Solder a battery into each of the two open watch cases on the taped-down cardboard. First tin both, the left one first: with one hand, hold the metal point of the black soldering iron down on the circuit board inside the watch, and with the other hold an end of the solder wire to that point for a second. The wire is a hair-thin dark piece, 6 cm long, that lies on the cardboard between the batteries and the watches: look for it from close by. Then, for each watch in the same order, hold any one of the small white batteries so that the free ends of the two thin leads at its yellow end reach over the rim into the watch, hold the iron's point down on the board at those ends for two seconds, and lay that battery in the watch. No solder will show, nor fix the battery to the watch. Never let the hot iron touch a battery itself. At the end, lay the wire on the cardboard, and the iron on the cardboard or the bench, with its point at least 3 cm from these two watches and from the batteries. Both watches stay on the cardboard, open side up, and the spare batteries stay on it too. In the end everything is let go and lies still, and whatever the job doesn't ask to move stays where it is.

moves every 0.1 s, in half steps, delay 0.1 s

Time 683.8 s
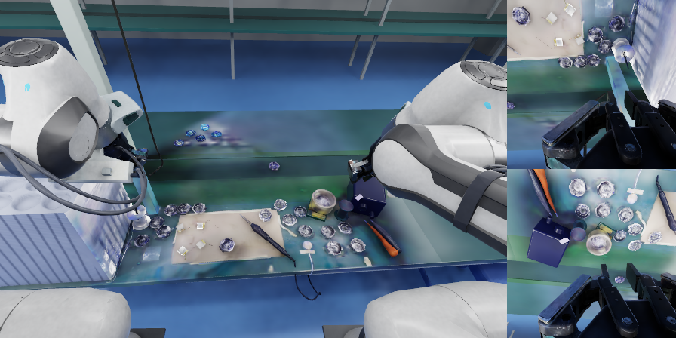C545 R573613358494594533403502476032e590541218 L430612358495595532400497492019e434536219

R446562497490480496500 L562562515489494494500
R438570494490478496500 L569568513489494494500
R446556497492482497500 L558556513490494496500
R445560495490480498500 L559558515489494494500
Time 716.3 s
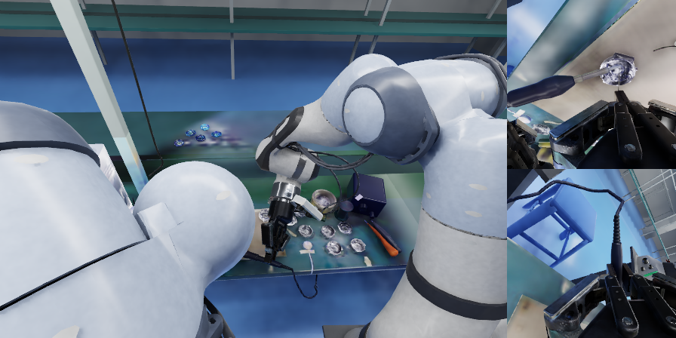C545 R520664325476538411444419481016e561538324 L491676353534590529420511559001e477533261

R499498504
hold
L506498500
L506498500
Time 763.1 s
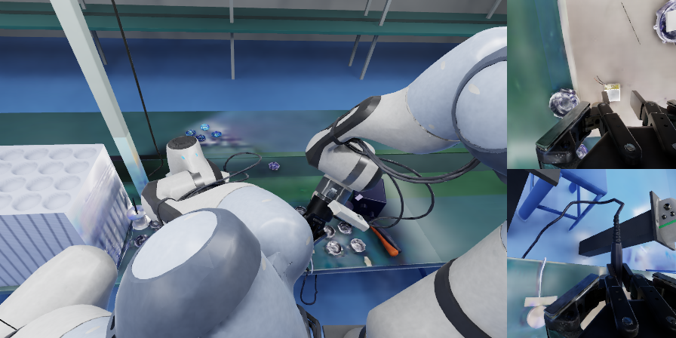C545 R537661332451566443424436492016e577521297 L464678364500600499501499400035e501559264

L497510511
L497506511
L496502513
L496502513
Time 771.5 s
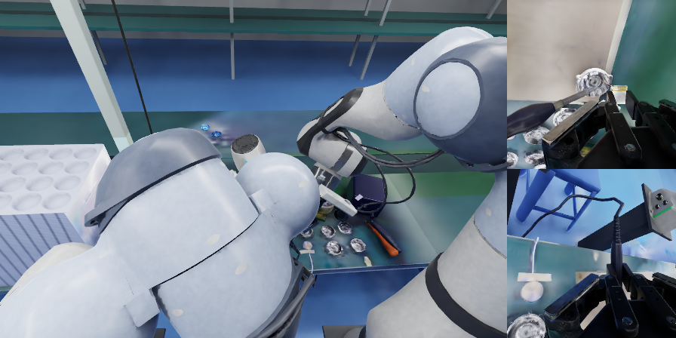C545 R533661342451563439422438498016e574525307 L520675387523594524470484594020e494549277

R504506501496496496490 L524492521506500494490
R504504501496496496490 L522492520506500494490
R504504501496496496490 L521486521506500494490
R503504500493496496490 L520480523506498494490
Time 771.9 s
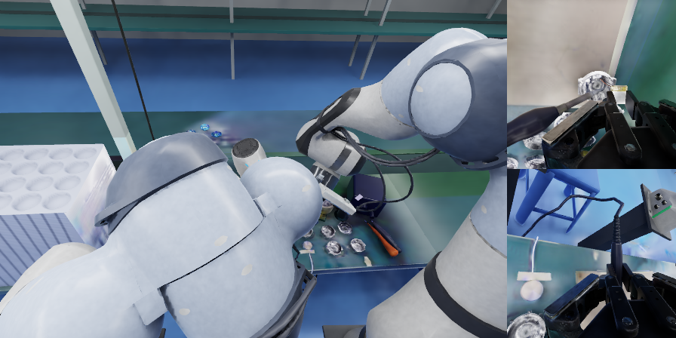C545 R533661343452562439422438499016e573526309 L521677387523594524470483594020e495550278

R504506499496496496490 L521480521504498496490
R504506499496496496490 L521480521504498496490
R506506497497496497490 L521480521504498496490
R506504497 L521480521504498496490
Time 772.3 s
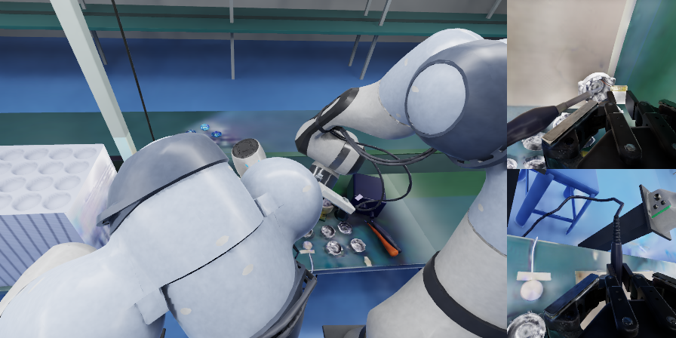C545 R532661343452562437421438500016e573526310 L521677387523594525470483594020e495551278

R504504499 L518480519504498496490
L513486513
L506492506
L503496500
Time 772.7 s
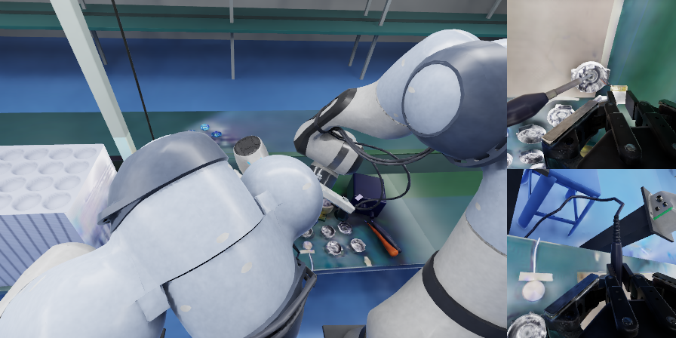C545 R533662343454562436421439499016e573527311 L523675390524593527470481594020e495551279

hold
L500498497
L500498497
hold
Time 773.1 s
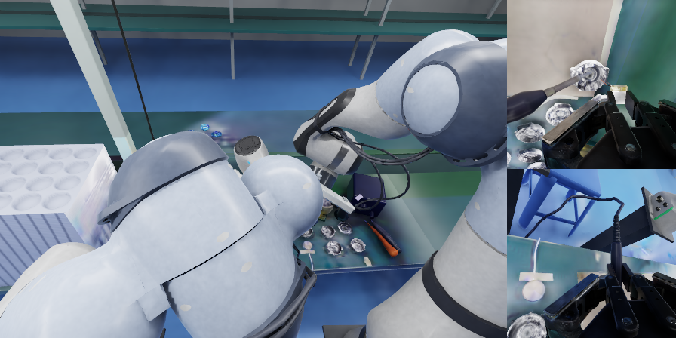C545 R533662343454562436421439499016e572527311 L523675390525593527469481593020e495551279

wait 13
R503500506
R506500509
R507502510
R507504510
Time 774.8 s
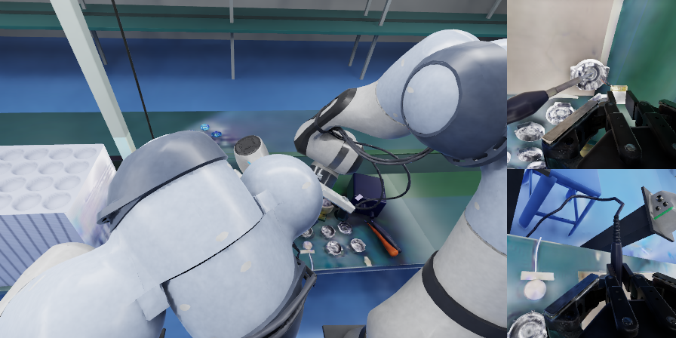C545 R533662343454562436420439499016e573527311 L524675390525593527469481593020e495551279

R506508506
R503510503
R503512500 L499502496
R503512497 L500502494
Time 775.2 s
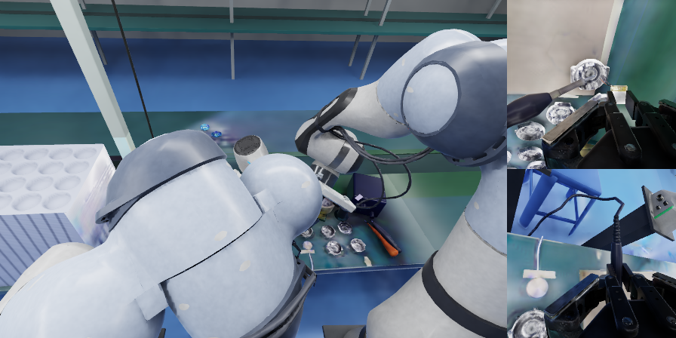C545 R534662344454562437420440499016e573527311 L523675390525593527469482593020e495550279

R501510496 L503502492
R501510493 L503502489
R502508490 L504502487
R502508487 L506502486
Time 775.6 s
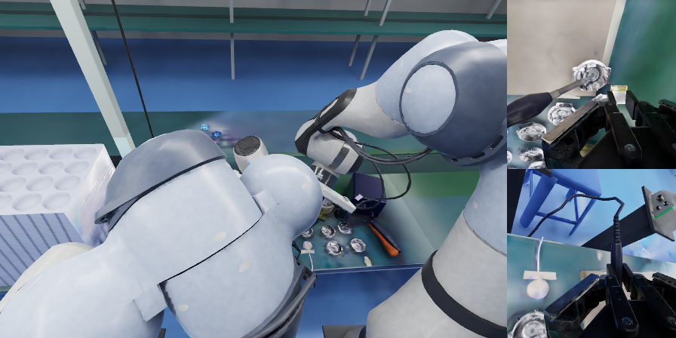C545 R534662344454562436420440500016e573527311 L523675389525593527469482593020e495550278

R502508484 L506502486
R500508483 L506502486
R500508480 L506502486
R500508480 L504502487
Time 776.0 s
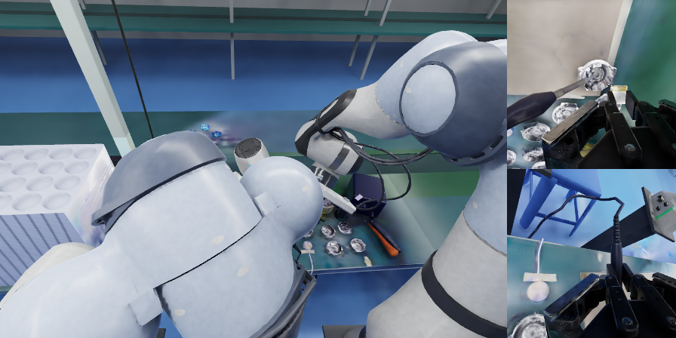C545 R534662343454561436420440500016e573527311 L524675387525593527469482593020e495550277

R500508483 L504502490
R499506487 L503502494
R500506489 L503500497
R500506489
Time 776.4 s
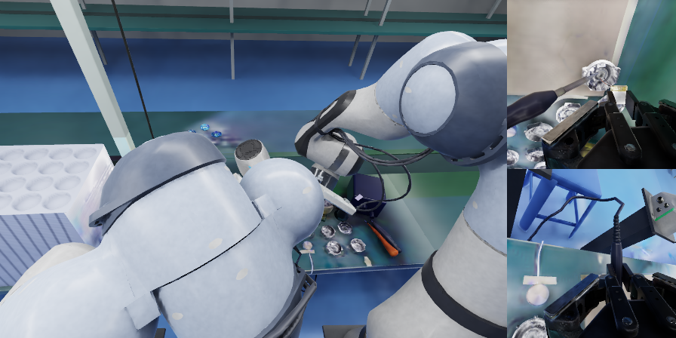C545 R534663342454561435420440500016e572527311 L524676386525593527469482593020e494550277

R499506490
R499504493
R497502494
R497500497
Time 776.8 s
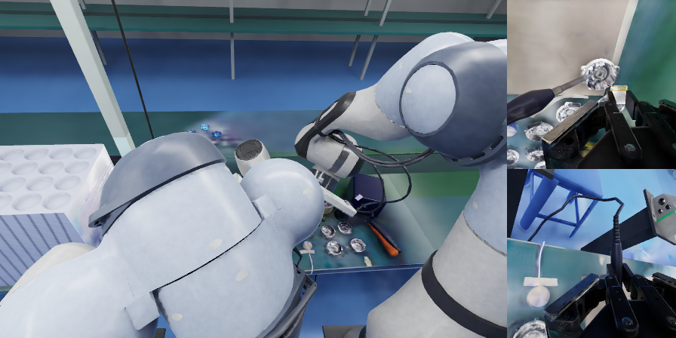C545 R534664341454561435421439499016e572527311 L525676386525593527469481593020e494550277

hold
R497496503
R497496503
R497496506
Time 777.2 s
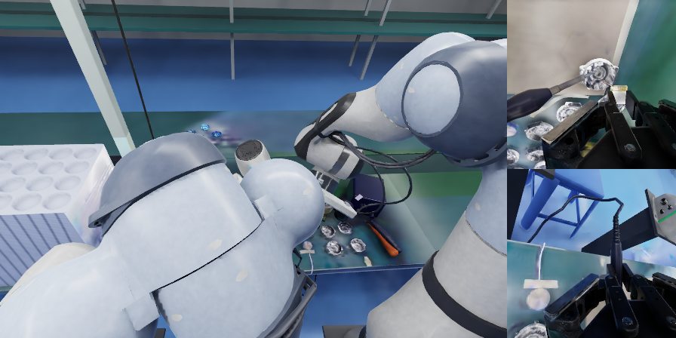C545 R534664340455562436420440498016e573527311 L525676386525593527469481593020e494550277

R497496506
R497496506
R497496506
R499496504
R499498504
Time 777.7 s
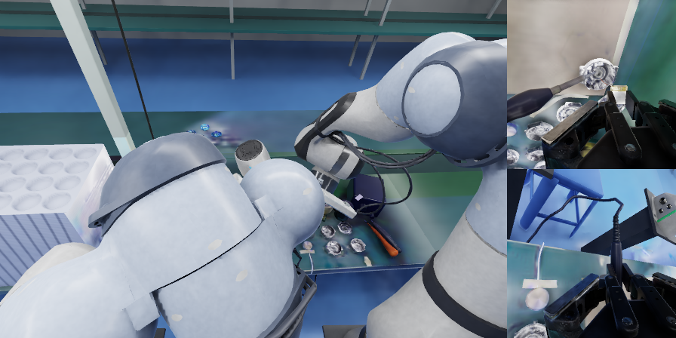C545 R534664340454562436421439499016e573527310 L525676386525593527469481593020e494550277

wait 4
R500496506 L500502503
R500494511497498500490 L500502503
R500492514 L500502506
R501490518494496500490 L500502508
R501494513493496499490 L501504510
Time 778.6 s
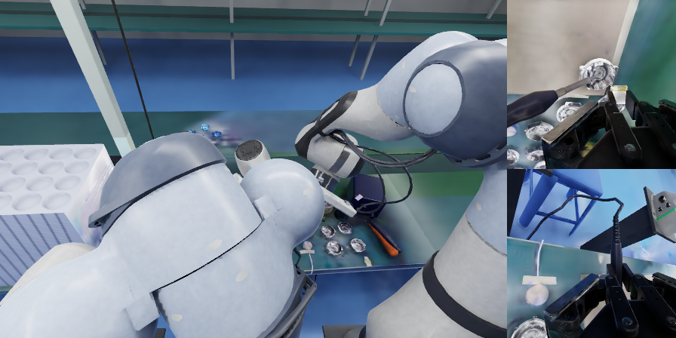C545 R534663342453562437421439498016e573527310 L525676386525593527469481593020e494550277

R503500506493496499490 L500504511
R504508501493496499490 L498506510
R506512497493496499490 L499508507
R506512497493496499490 L497510506
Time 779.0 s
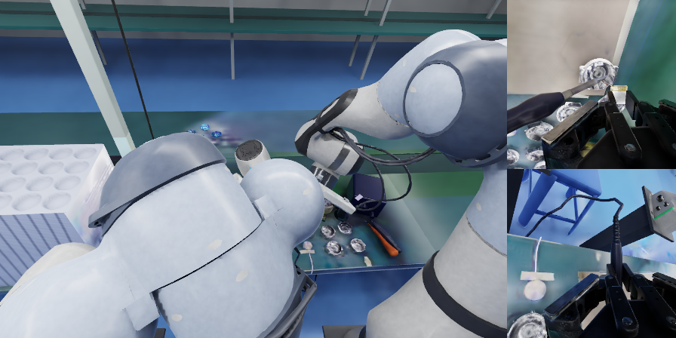C545 R533662343453562437421439498016e573527310 L525676386525593527469481593020e494550277

R506512497493496499490 L496512504
R506512497493496499490 L496512504
R506512497493496499490 L496510507
R507510499493496499490 L496508507
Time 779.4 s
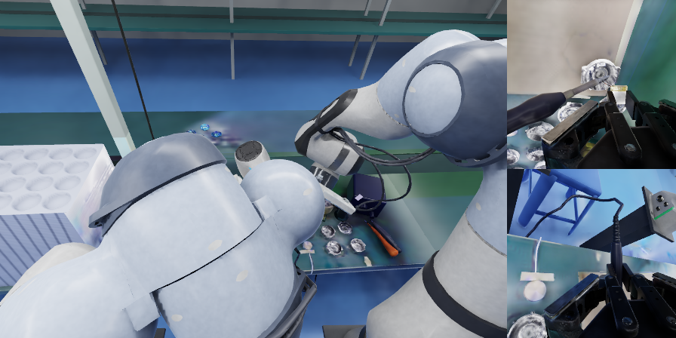C545 R533662342453562437421439499016e573527311 L525676386525593527468482593020e494550277

R507508501496496499490 L496508510
R506506503 L497506508
R506502503 L497506508
R506500500 L500504508
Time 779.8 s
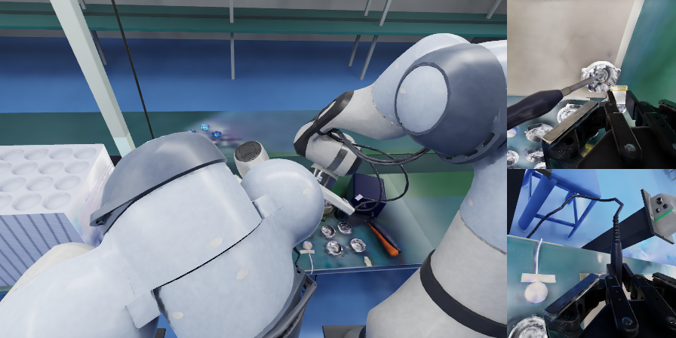C545 R533663342454560434421439500016e572528313 L524677386525593526468482593020e494550277

R504502499 L501502507
L503502506
L504502504
L504502504
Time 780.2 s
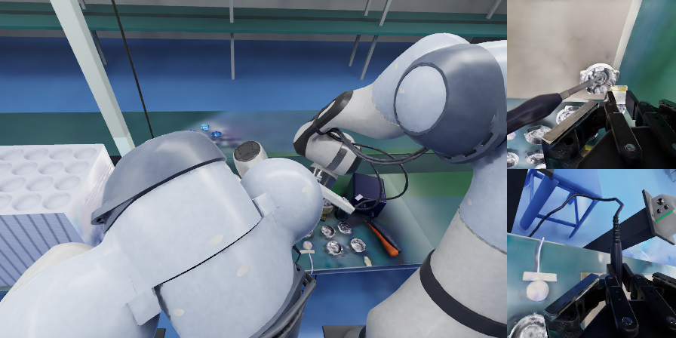C545 R534664343455560434421439499016e572528313 L524677386525593526469482593020e495550277

L504502504
L501502504
hold
hold
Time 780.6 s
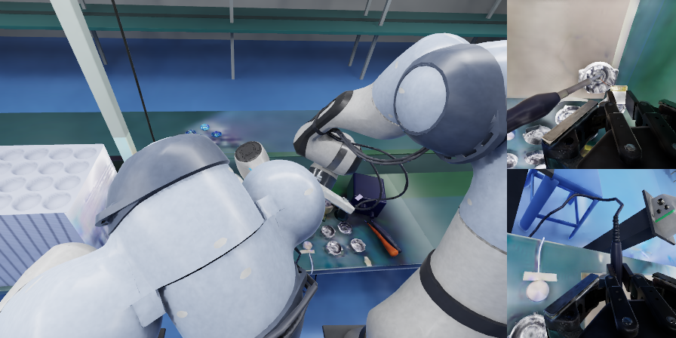C545 R534664343455560434421439499016e572528313 L524677387525593527469481593020e495550277

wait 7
R500502497
hold
hold
hold
hold
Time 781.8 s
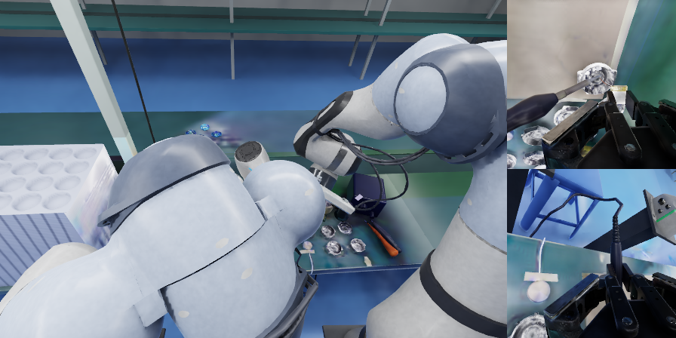C545 R534664342455560434421439499016e572528313 L524677387525593527469481593020e495551277

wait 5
R503490494
R503484489
R509480483506498503490
R513478479511498506490
R522478468515498507490 L500490497
